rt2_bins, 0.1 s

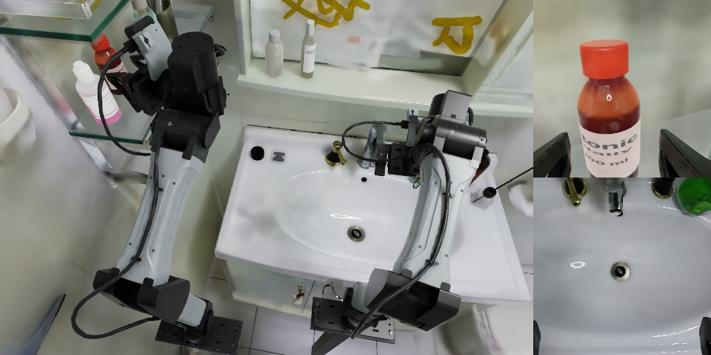R 256 -300 313, 46 -11 -88, -22 -98 1, 98. L 339 248 544, 53 85 0, 85 -53 -1, 56. Camera -144 29 881, 57 -3 -82, -7 -100 -1

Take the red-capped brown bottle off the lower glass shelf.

0 128 128 128 128 128 127 0 130 133 128 128 128 134 110
